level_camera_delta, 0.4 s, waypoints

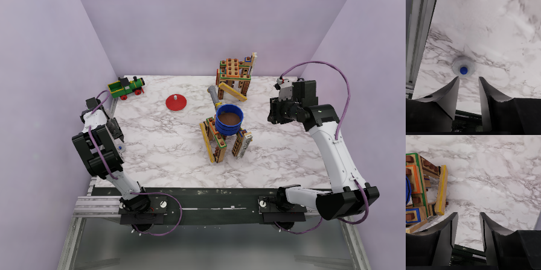R 307 675 464, -19 74 65, 96 0 28, 39. L -391 879 449, -7 98 20, 87 -4 49, 33. Camera 939, 2 87 48, 100 -2 0

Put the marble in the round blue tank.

R500499501500500500499 L496498490494497501499
